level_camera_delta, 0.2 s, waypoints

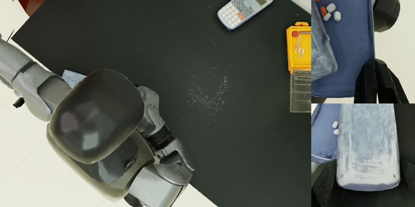R -141 1044 203, -66 72 22, 32 0 95, 75. L -298 1067 178, 37 86 -34, -63 -4 -77, 1. Camera 1053, 0 99 17, 100 0 0

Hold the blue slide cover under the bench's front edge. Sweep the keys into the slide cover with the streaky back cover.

R498498498500500500487 L502500502502497499499
